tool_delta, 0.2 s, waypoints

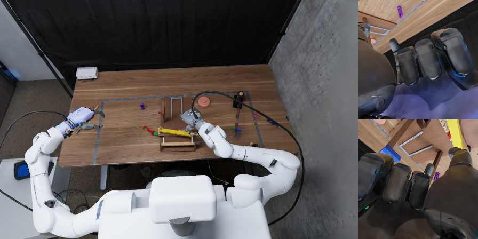R 37 1084 567, 3 98 19, 25 18 -95, 37, tips -63 -143 237, -60 -187 237, -27 -148 136, -6 -149 133, 15 -156 127. L -405 1032 559, 37 91 20, 10 -25 96, 36, tips -56 149 230, -55 194 230, -23 156 128, -5 159 123, 14 165 116. Camera 1304, 0 87 48, 100 0 0

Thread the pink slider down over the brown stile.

R537506470503516490504t500501500i500499500m500500500 L500500500500500500503t500500500i500499500r500500500
